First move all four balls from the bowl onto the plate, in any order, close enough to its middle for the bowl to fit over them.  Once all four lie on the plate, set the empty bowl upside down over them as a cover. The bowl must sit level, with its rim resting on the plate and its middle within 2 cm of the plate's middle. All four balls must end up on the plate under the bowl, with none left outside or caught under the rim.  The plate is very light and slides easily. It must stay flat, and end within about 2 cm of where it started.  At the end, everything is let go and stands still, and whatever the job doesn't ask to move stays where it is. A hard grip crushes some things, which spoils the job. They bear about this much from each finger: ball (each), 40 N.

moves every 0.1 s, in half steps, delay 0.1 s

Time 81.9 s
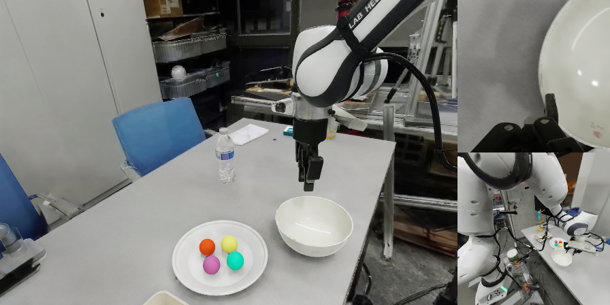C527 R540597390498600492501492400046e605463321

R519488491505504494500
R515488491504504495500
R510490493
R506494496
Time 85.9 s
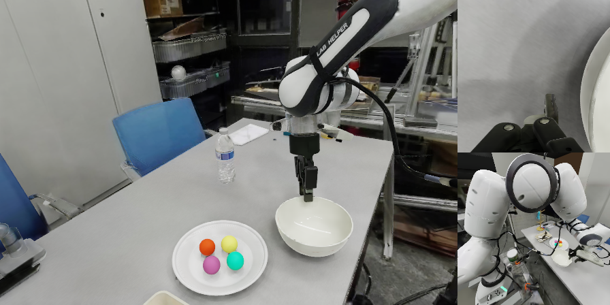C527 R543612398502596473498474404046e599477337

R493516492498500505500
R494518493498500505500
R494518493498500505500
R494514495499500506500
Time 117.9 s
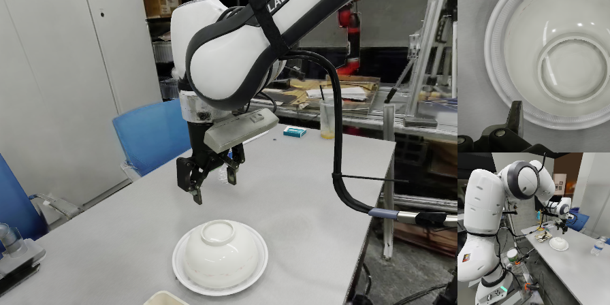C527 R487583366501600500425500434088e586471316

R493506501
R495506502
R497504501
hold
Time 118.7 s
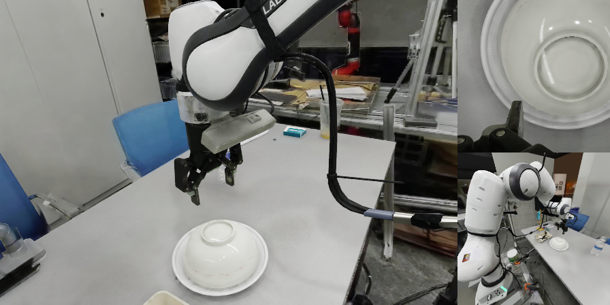C527 R486584366500600500425500433088e585472317

hold
hold
hold
hold
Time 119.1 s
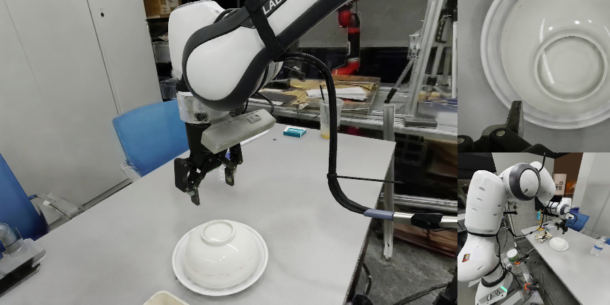C527 R486584366500600500425500433088e585472317

hold
hold
hold
hold
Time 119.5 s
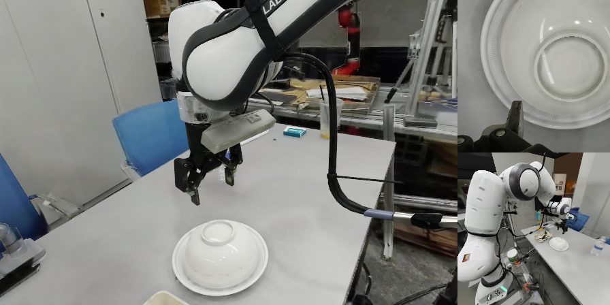C527 R486584366500600500425500433088e585472317

done
